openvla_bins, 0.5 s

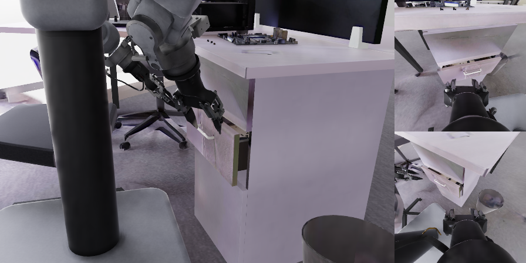R 23 -8 780, 28 63 73, 84 21 -50, 59. L -76 -92 1131, 69 64 34, 12 36 -92, 59. Camera 150, 1 -93 -37

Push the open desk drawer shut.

done
